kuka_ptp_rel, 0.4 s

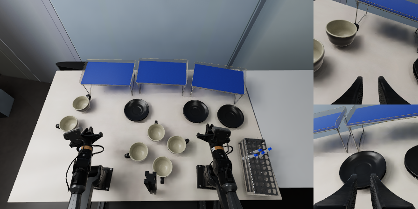R joints 7 29 0 6 -3 6, 216 -287 169, 94 1 -34, -7 -97 -23, 17. L joints 11 25 -6 16 9 -35, 201 329 165, 89 12 -44, 24 -94 24, 17. Camera -129 -18 986, 50 0 -86, 0 -100 0

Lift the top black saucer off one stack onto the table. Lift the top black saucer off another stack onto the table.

R: PTP_REL {A1 1.35, A2 18.38, A3 -0.51, A4 0.50, A5 -5.28, A6 11.09}
R: GRIP(16.3)
L: PTP_REL {A1 -7.81, A2 17.63, A3 -2.88, A4 -5.50, A5 -5.12, A6 -5.95}
L: GRIP(15.8)
